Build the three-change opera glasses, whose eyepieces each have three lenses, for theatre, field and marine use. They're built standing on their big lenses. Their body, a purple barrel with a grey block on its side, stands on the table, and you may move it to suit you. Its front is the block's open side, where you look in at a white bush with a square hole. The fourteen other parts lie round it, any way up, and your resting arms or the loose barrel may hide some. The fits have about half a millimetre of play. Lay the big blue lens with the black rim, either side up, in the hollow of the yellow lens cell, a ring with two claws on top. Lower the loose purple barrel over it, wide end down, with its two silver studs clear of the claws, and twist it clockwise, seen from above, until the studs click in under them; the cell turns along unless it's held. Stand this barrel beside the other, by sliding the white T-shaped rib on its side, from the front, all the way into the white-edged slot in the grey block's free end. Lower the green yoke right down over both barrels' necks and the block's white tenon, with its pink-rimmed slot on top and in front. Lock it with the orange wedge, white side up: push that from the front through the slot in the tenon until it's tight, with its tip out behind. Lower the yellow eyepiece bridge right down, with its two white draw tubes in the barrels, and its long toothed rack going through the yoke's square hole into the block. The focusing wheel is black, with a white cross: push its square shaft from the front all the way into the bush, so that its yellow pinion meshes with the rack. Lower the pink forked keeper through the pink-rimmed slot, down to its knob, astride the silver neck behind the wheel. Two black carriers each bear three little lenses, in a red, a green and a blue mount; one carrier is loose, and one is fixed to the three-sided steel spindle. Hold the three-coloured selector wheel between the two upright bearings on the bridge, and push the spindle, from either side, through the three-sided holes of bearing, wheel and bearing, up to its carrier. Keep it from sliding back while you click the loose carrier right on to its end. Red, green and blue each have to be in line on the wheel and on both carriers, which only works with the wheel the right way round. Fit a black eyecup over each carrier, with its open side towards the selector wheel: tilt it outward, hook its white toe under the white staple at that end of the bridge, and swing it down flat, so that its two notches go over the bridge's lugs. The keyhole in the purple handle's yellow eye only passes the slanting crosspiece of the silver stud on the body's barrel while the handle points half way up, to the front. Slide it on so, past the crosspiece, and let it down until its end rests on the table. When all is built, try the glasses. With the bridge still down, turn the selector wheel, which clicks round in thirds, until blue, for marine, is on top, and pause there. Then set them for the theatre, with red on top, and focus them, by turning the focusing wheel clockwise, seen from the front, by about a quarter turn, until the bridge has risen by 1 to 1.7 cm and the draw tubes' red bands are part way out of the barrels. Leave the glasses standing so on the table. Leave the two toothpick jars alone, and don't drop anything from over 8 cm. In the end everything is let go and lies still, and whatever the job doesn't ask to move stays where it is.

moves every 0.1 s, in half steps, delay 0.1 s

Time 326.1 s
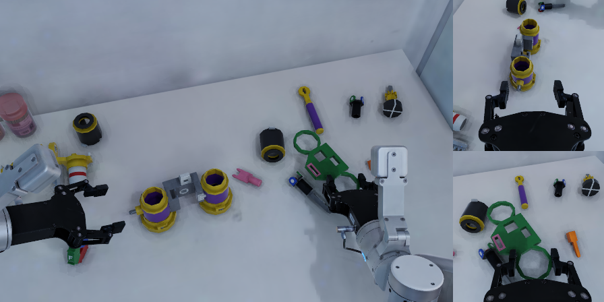C557 R552673346486545588599503514048e624608252 L462652320573552545554498416060e396605214

R450470499510466503490 L513470459500484502500
R448472499510466503490 L513476465500486500500
R448476499508464501490 L507486479498492500500
R449478501506464499490 L506496489
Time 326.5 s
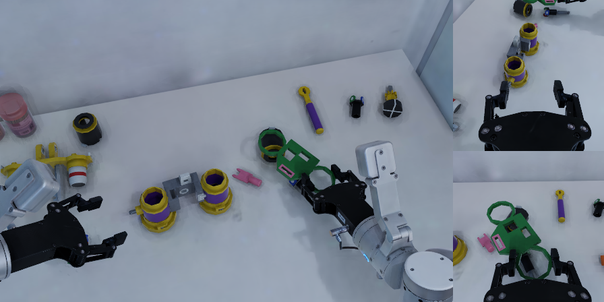C557 R539668345461539583591504541048e626605251 L463648314567553552563498422060e392603205

R451476504506466497490 L503500496
R449474503508466499490 L504498499
R443474503506464499490e491504509 L504498499
R443476503504464497490e488506513 L503498496
